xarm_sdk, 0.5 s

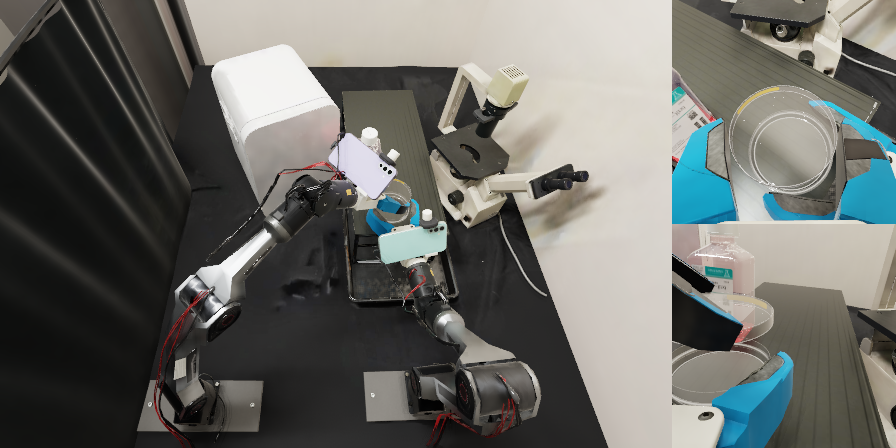R 415 -219 211, 99 10 -11, 10 -99 1, 99. L 424 -213 259, 47 -64 -61, -81 -59 -1, 96. Camera -111 -38 964, 53 -3 -84, -4 -100 1
right.set_servo_cartesian([415.4, -219.2, 211.2, 172.6, -83.4, 13.4])
right.set_gripper_position(598)
left.set_servo_cartesian([424.3, -213.3, 259.1, -179.1, -52.1, -54.9])
left.set_gripper_position(576)

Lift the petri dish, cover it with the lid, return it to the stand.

right.set_servo_cartesian([419.0, -218.7, 232.8, 171.0, -86.7, 15.0])
right.set_gripper_position(568)
left.set_servo_cartesian([424.5, -213.1, 259.1, -179.0, -52.1, -54.9])
left.set_gripper_position(548)
